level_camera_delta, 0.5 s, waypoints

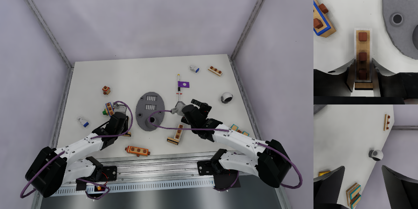R 224 848 459, 11 54 84, 38 -80 47, 84. L -193 934 410, 10 68 72, 99 -1 -12, 31. Camera 974, -1 86 51, 100 1 0

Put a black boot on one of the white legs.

R583533471455509477499 L497518501499499502469
